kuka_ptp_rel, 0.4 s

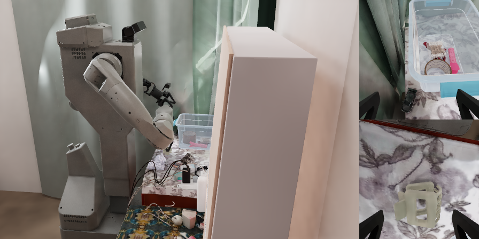R joints -55 -30 98 120 42 4 84, 281 44 42, 2 1 -100, -16 99 1, 76. L joints -53 1 21 -155 7 44 18, 278 289 226, 84 -6 -53, -8 -100 -1, 89. Camera 560 -1747 873, -11 93 -34, 99 12 0

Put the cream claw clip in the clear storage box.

R: PTP_REL {A1 3.18, A2 -0.11, A3 -1.60, A4 -1.30, A5 2.21, A6 1.19, A7 0.66}
R: GRIP(35.5)
L: GRIP(89.3)
